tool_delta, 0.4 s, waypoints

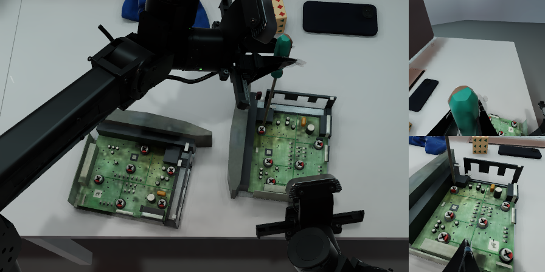R 140 791 223, -13 44 89, 99 1 14, 0. L 98 574 356, 95 29 11, 12 -2 -99, 20. Camera 847, -2 93 38, 100 2 0

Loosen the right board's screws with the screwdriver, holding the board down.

R489501500501496496500 L491501501500500500480
